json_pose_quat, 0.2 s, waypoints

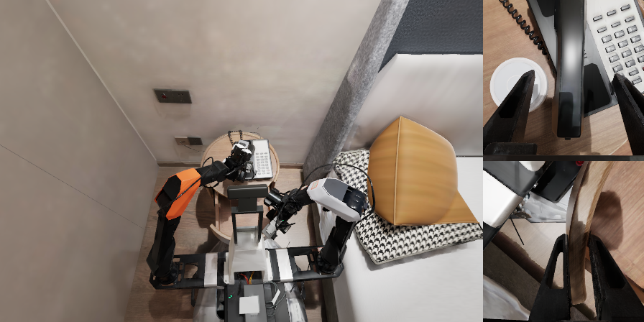R 111 -114 140, -24 30 -92, 75 66 3, 18. L 391 -8 264, 66 -27 -71, -38 -92 0, 68. Camera -99 28 1119, 50 -3 -87, -6 -100 0
{"right": {"position": [0.111, -0.114, 0.140], "rotation": [0.172, -0.399, -0.896, -0.092], "gripper": 0.018}, "left": {"position": [0.391, -0.008, 0.264], "rotation": [0.075, 0.906, -0.180, 0.377], "gripper": 0.068}}

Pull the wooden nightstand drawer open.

{"right": {"position": [0.106, -0.115, 0.140], "rotation": [0.180, -0.392, -0.898, -0.089], "gripper": 0.040}, "left": {"position": [0.393, -0.009, 0.262], "rotation": [0.076, 0.906, -0.183, 0.373], "gripper": 0.060}}
